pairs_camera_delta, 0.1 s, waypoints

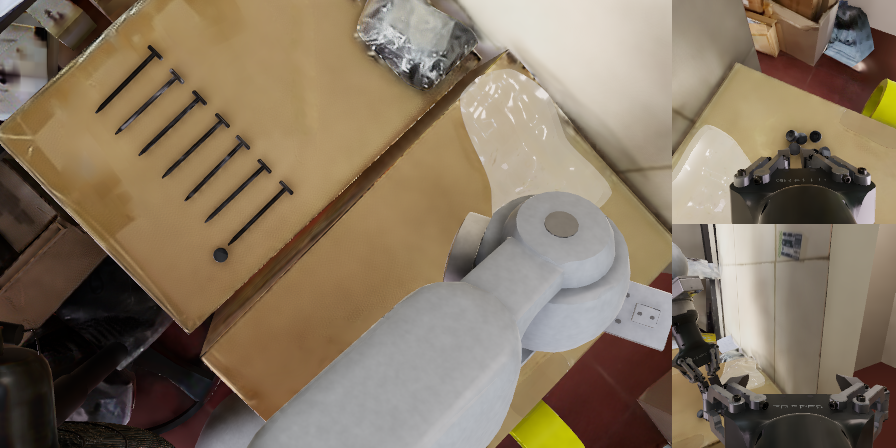R 413 151 589, -28 -94 17, 96 -27 11, 102. L 218 64 702, 31 10 94, -31 95 0, 14. Camera 729, 12 5 -99

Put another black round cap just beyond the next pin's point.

L: position x=+5 y=+0 z=-33 rotation rx=+0.2 ry=+0.6 rz=-0.4 grip=-14
